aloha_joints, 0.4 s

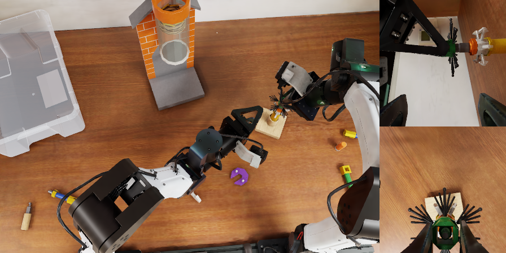R joints -13 95 80 -61 -27 -63, 362 -247 165, 29 41 -86, 81 -59 0, 22. L joints -51 111 49 58 3 91, 325 -161 167, 59 -80 -8, -5 6 -100, 60. Camera 23 29 893, 37 -3 -93, -8 -100 0
[-0.898, 1.930, 0.851, 1.020, 0.050, 1.592, 0.60, -0.221, 1.666, 1.390, -1.059, -0.476, -1.103, 0.22]

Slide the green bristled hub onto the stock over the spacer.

[-0.898, 1.930, 0.851, 1.020, 0.050, 1.592, 0.61, -0.222, 1.673, 1.364, -1.032, -0.478, -1.114, 0.20]
